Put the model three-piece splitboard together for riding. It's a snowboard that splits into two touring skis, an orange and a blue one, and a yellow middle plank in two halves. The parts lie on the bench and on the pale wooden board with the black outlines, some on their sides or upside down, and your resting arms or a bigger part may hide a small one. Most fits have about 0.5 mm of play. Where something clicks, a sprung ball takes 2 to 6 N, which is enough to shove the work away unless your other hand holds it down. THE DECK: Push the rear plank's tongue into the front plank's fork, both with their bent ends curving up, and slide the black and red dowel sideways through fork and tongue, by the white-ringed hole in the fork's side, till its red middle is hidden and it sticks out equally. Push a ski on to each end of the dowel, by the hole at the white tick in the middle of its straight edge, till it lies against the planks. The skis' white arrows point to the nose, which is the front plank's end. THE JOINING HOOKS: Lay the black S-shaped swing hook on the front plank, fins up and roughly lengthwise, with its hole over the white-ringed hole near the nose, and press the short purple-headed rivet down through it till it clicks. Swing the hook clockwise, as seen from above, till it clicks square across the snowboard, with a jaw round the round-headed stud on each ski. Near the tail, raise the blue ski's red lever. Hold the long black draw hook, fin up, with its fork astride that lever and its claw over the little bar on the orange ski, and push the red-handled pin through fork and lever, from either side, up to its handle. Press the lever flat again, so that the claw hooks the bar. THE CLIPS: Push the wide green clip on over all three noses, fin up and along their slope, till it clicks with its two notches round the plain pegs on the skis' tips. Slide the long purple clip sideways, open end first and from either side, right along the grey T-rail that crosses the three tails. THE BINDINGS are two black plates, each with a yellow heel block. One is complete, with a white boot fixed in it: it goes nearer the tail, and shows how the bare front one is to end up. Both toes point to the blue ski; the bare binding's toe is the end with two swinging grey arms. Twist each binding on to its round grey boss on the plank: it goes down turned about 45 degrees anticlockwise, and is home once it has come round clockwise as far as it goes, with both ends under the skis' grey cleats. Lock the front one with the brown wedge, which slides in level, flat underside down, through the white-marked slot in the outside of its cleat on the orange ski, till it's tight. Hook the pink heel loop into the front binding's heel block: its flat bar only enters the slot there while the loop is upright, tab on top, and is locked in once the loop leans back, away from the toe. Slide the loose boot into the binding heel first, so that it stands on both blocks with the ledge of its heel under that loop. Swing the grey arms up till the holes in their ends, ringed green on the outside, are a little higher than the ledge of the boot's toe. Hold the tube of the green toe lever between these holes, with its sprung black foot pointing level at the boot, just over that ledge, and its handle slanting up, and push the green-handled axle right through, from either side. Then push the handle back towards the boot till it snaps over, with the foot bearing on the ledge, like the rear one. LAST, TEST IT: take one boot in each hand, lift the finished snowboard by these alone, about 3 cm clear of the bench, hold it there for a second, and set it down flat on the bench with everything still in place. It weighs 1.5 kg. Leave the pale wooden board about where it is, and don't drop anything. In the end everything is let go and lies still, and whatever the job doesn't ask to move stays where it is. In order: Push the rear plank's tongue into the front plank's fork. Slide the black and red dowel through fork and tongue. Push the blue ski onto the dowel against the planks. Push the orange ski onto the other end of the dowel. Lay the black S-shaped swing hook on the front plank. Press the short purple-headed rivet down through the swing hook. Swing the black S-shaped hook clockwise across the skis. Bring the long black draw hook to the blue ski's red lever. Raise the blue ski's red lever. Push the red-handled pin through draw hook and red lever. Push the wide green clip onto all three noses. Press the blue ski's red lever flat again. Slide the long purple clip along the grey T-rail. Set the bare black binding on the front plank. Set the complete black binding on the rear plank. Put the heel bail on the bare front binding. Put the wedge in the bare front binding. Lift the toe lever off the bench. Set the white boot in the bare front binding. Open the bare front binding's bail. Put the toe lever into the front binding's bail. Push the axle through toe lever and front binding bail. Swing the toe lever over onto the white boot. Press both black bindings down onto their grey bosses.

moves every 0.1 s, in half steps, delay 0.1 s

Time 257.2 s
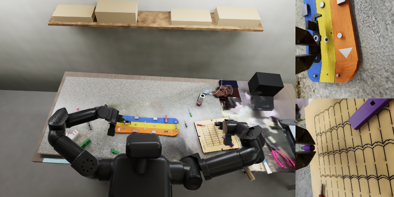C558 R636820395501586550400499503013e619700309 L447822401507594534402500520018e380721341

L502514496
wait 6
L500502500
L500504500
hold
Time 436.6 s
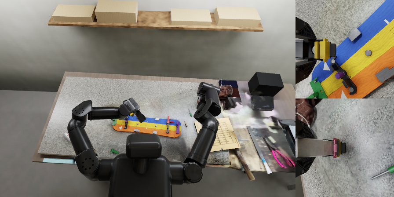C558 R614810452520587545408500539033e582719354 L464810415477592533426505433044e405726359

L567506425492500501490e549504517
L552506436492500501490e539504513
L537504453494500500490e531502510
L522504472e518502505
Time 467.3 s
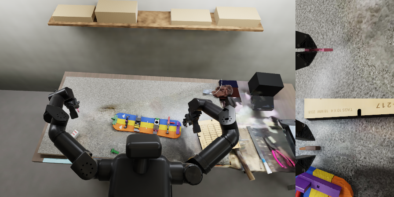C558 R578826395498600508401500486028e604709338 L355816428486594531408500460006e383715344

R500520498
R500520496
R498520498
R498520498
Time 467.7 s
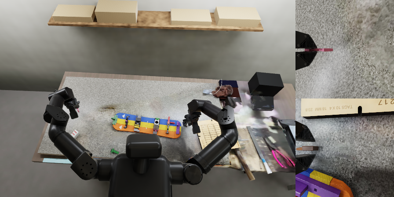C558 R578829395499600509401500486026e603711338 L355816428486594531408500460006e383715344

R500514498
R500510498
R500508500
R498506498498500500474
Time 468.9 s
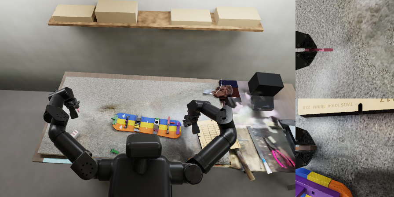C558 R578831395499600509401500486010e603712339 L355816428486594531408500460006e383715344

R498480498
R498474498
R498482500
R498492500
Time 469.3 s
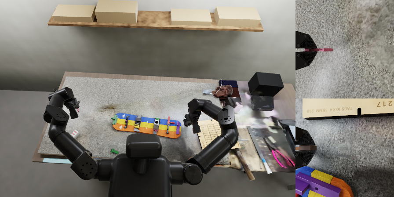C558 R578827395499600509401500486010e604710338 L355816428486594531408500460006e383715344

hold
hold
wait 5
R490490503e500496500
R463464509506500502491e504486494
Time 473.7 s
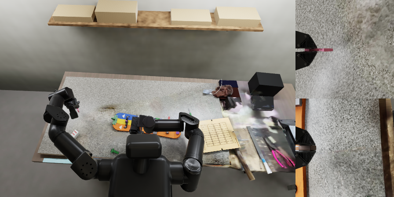C558 R481820368501600509401500515010e565748352 L355816428486594531408500460006e383715344

hold
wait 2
R500516506e498504498
R501544514e494512496
R501554512e492514495
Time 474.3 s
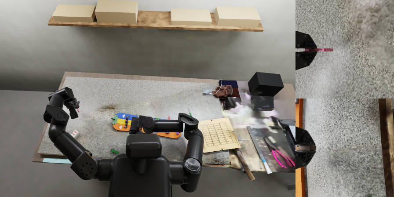C558 R480823369501600509401499515010e565750352 L355816428486594531408500460006e383715344

R502532504e496508496
R500510498
hold
hold
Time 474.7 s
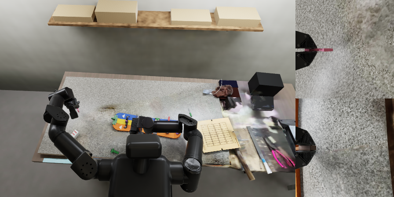C558 R480828370501600509401500515010e564751351 L355816428486594531408500460006e383715344

hold
R498500500
R500500502
R500500504
R500500506
R500500504
R498500504e499484508
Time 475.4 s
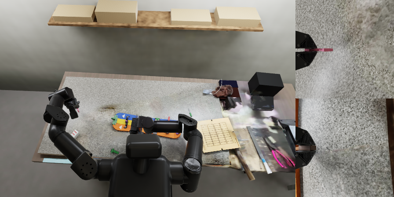C558 R481828371501600509401500515010e564751351 L355816428486594531408500460006e383715344

R498502502e499484508
R502502504
R502502504
R502504504
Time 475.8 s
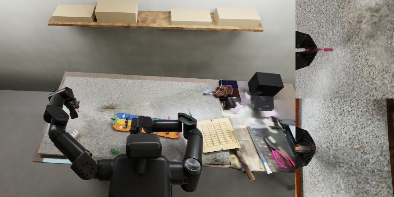C558 R480828371501600508401499515010e563749352 L355816428486594531408500460006e383715344

R502504504
R502504506
R503504508
R503504508
R503502514
R503502518
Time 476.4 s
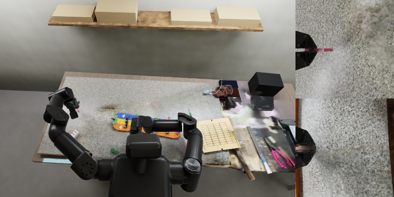C558 R480829371501600508401500514010e563749352 L355816428486594531408500460006e383715344

R505502518
R505502518
R505500518e500486506
R505500520e500486506
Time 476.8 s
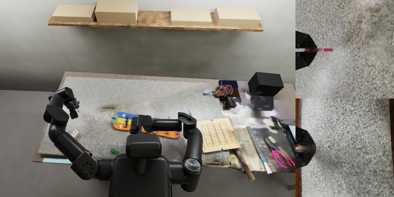C558 R480829372500600507401499514010e563748353 L355816428486594531408500460006e383715344

R507500518
R507500516
R507500516
R507500518
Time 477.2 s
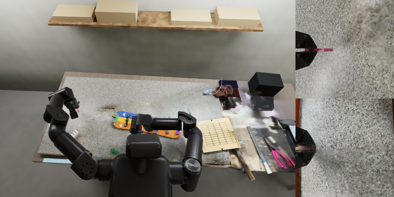C558 R480829373500600508401499514010e563747353 L355816428486594531408500460006e383715344

R507500518
R505500516
R505500516
R507500516
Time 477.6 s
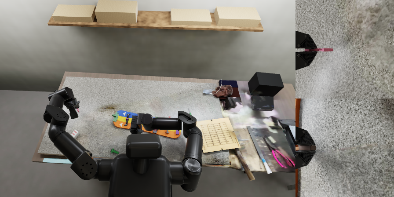C558 R480829375500600508401499514010e562747353 L355816428486594531408500460006e383715344

R507500516
R507500514
R507500514
R507500514
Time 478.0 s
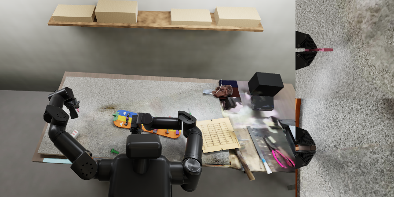C558 R480829375500600508401499514010e562747353 L355816428486594531408500460006e383715344

R507500516
R507500516
R505500514
R505500512
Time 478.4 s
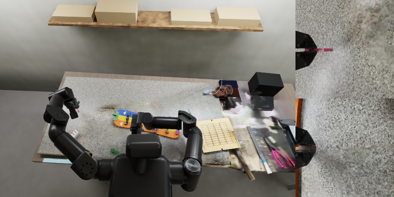C558 R481829377501600508401499515010e562746354 L355816428486594531408500460006e383715344

R503500510
R503500508
R502500504
hold
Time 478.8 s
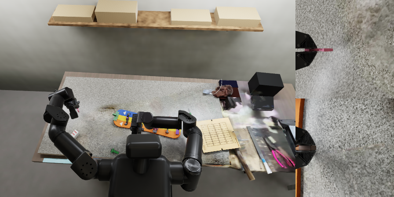C558 R481829378501600508401499515010e562746354 L355816428486594531408500460006e383715344

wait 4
R500498502500504500491
R498498500498508500491
R496498498496510500491
R494498498496510502491
R494500498498506502491
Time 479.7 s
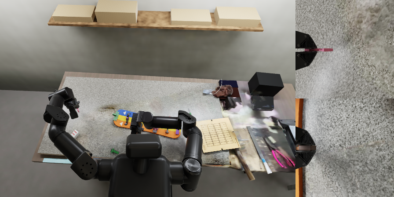C558 R481829378501600507402500520010e562746354 L355816428486594531408500460006e383715344

R496500498
R498500500
hold
R498500500
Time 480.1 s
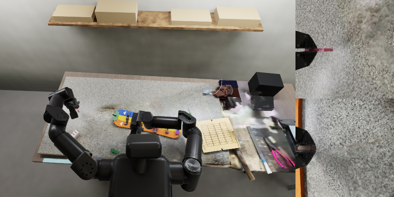C558 R481829379501600507402499522010e562747354 L355816428486594531408500460006e383715344

R498500502
hold
R498500504
hold
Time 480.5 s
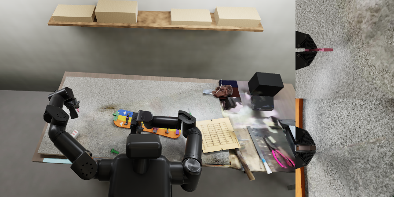C558 R480829379501600506402499522010e562747354 L355816428486594531408500460006e383715344

R498500504
R500500502
R500500504
R498500504
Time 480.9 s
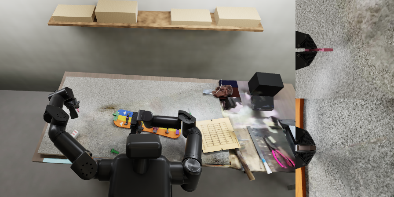C558 R481829380501600506402499522010e561747354 L355816428486594531408500460006e383715344

hold
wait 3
R500500502
R500500506
R498500504
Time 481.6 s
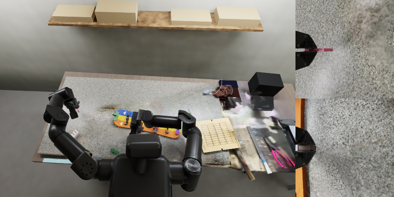C558 R481829380501600506402499522010e561746354 L355816428486594531408500460006e383715344

R498500504
R498500504
R498500504
R498500506
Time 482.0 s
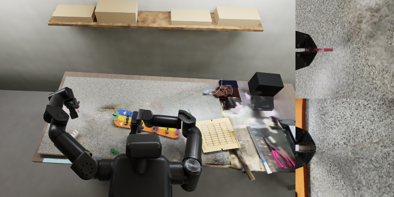C558 R481829381501600506402499522010e561746354 L355816428486594531408500460006e383715344

R498500506
R498500506
R498500506
R498500506
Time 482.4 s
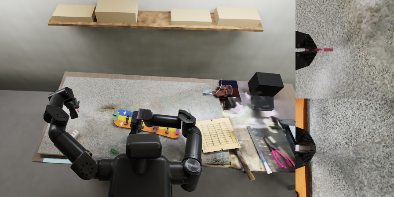C558 R481829382501600506402499522010e561746354 L355816428486594531408500460006e383715344

R498500506
R499500508
R499500510
R499500510
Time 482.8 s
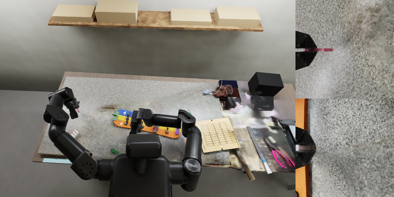C558 R481829382501600506402500521010e561746354 L355816428486594531408500460006e383715344

R501500508
R500500506
R500500506
R500500506
R500500506
R500500506
R500500506
R500500506
R500500506
R500500506
R500500506
R500500506
R500500506
R500500504
R500500500
R500500500500500500514
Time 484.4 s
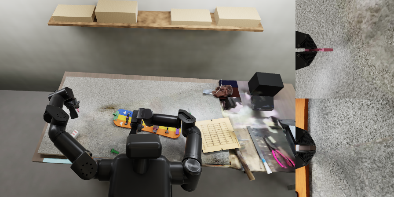C558 R481829383501600506402499521010e561746354 L355816428486594531408500460006e383715344

R500500502500500500514
R500500502500500500512
R498498498500498500505
hold
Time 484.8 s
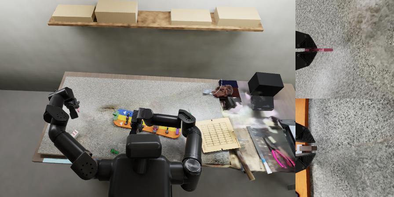C558 R481829383501600506402499522022e561746354 L355816428486594531408500460006e383715344

hold
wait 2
R498488498
R498476496
R498468498
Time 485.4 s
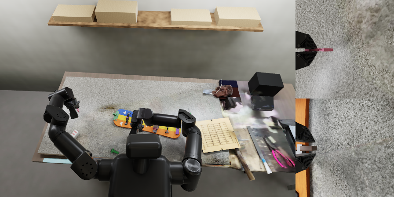C558 R481827383501600506402500521022e561745354 L355816428486594531408500460006e383715344

R500468500
R500468502
R500468500
R500478500
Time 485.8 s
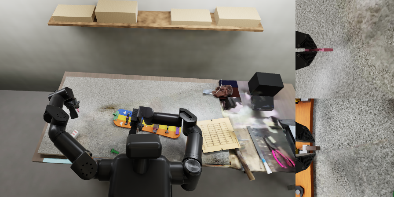C558 R481821382501600506402500521022e562743355 L355816428486594531408500460006e383715344

R500478500
R500474500
R498478502e503476508
R500478502e503474508
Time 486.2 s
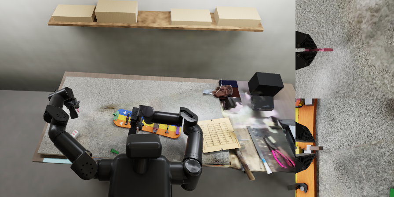C558 R481817382501600506402499521022e563741356 L355816428486594531408500460006e383715344

R502474504
R502472502
R500470502
R500480502
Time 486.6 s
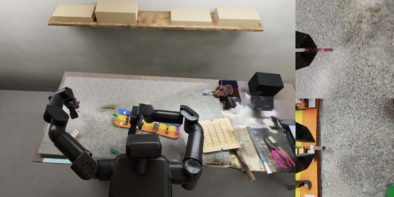C558 R481812382501600506402500521022e563737357 L355816428486594531408500460006e383715344

R500492502e502486504
Re500488502
hold
hold
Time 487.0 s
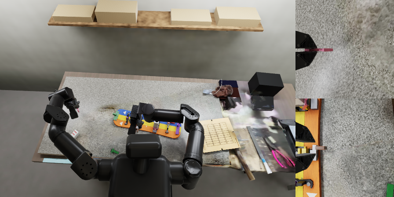C558 R481811382501600506402500521022e563735357 L355816428486594531408500460006e383715344

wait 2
R496500500e500502500
R488502503504494504500e500506498
R476506504511486509500e500510496
R464510501515480513500e502516496
R454512497519474515500e500522494
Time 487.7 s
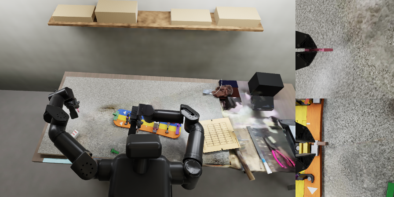C558 R477811384494599513401493512022e563737357 L355816428486594531408500460006e383715344

R443514492521466517500e497528492
R437512482523460518500e497530490
R430510475525458518500e497532488
R427508463526454520500e497536486
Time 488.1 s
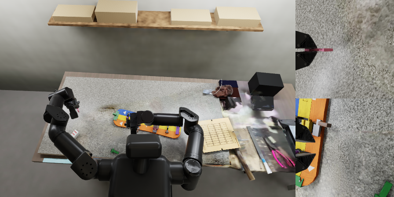C558 R466813383479594526402482487022e563741355 L355816428486594531408500460006e383715344

R424506449524450520500e497538484
R431506439523448518500e497538484
R435506432523448516500e497538482
R442508424523448514500e497538480
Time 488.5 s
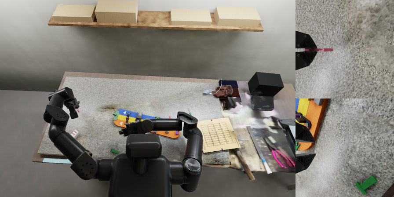C558 R451814374455584532417476449022e563748352 L355816428486594531408500460006e383715344

R452510421523450512500e497538480
R462514418521452509500e496538478
R473518424518454505500e496536478
R479520429518458503500e496534478
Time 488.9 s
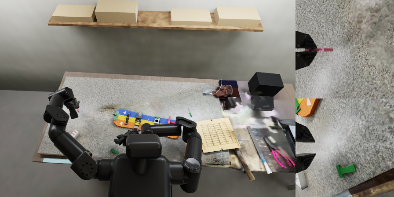C558 R442816359439574526444482419022e563755349 L355816428486594531408500460006e383715344

R485518437516464501500e497530480
R492520442514468499500e497528480
R497518456514472499500e499524482
R499516464512478497500e499520484
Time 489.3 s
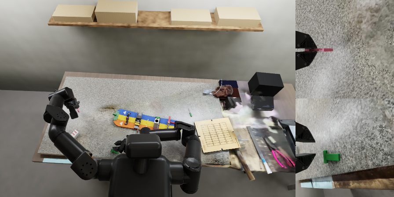C558 R440820348433572519466493406022e562761345 L355816428486594531408500460006e383715344

R502514474508484497500e499516486
R501510480506488500500e499512490
R499506488504494500500e500508494
R502504494e498504496
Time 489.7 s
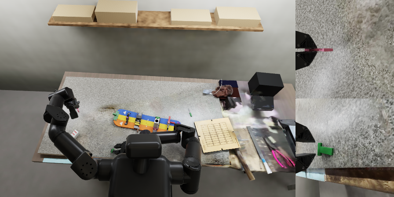C558 R440823344432571516477499403022e562764343 L355816428486594531408500460006e383715344

hold
hold
hold
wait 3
R494506500500500500520
